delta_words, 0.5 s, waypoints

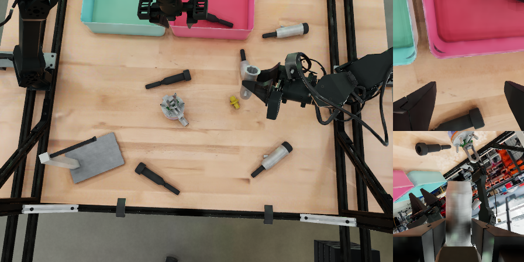R 127 668 254, -91 28 30, -40 -48 -78, 30. L -47 776 456, 15 99 -3, 98 -15 -10, 57. Camera 884, 0 98 20, 100 0 0

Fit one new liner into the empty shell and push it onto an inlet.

R right 0 tipaway 0 close 30 L right 15 down 20 near 59 tipaway 5 cw 37 open 1
